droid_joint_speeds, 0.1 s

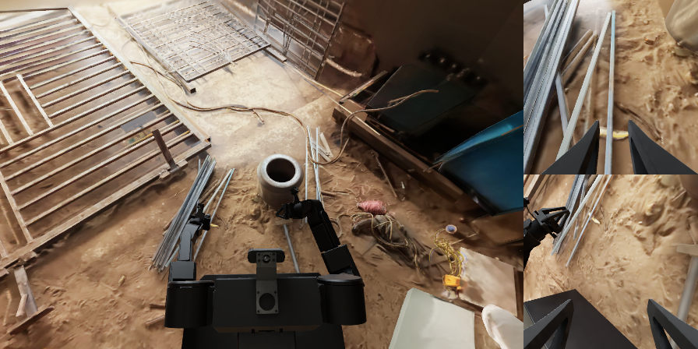R joints -21 19 20 -90 -63 -6 79, 442 -110 284, 16 67 -73, 29 -73 -61, 70. L joints 15 -16 -1 60 13 -21 -23, 523 270 134, 76 -23 -61, -27 -96 4, 27. Camera -144 29 1457, 57 -3 -82, -4 -100 2

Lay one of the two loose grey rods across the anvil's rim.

[0.00, 0.00, 0.00, 0.00, 0.00, 0.00, 0.00, 0.30, 0.08, 0.01, -0.16, -0.31, -0.23, 0.06, 0.05, 0.68]
